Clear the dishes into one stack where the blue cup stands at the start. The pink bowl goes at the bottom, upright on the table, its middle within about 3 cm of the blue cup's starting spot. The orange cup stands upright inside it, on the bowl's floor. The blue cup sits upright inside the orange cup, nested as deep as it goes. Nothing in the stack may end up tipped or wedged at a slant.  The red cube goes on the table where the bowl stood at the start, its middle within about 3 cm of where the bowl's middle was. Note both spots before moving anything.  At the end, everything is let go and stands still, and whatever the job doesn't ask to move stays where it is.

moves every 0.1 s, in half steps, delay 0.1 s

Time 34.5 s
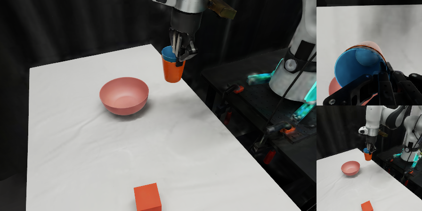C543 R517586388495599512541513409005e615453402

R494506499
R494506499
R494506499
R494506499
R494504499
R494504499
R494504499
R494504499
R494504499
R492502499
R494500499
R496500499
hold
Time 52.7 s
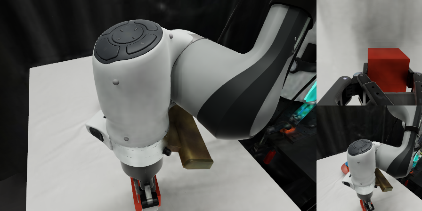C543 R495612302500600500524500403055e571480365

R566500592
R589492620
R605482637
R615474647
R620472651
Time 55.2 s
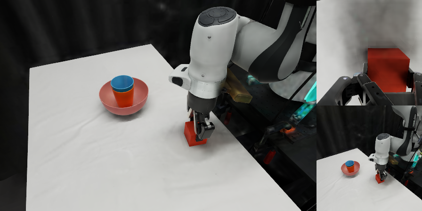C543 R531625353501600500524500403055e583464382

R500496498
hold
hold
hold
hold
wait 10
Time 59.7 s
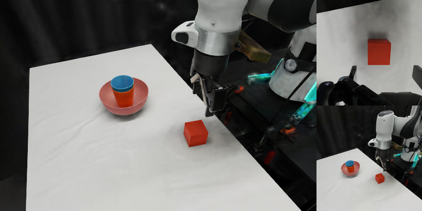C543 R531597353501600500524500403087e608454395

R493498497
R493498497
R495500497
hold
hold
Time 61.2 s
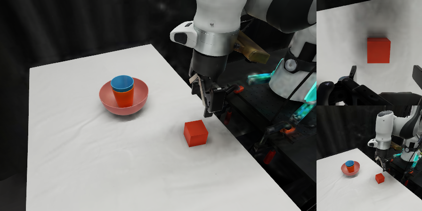C543 R530597353501600500524500403087e607454394

hold
hold
hold
hold
hold
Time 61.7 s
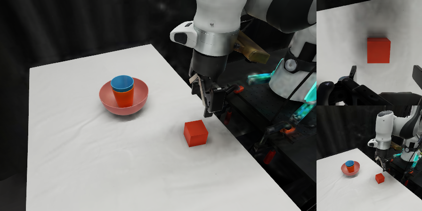C543 R530597353501600500524500403087e607454394

done
